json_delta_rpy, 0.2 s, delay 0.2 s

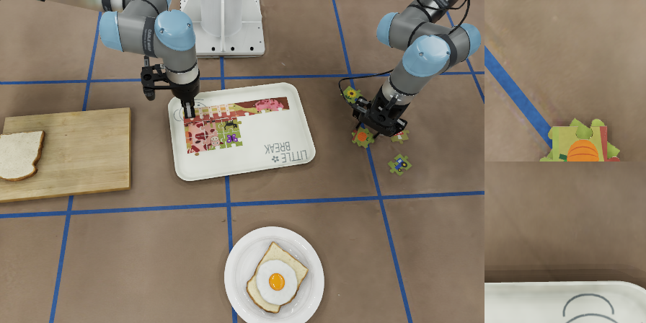R 332 -105 17, 0 -1 -100, -99 -10 0, 0. L 410 397 16, 0 0 -100, -63 -78 0, 53. Camera 852 -40 828, -41 8 -91, 8 100 5

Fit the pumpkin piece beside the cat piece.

{"left": {"position": {"x": 0.3, "y": 0.3, "z": 0.3}}}
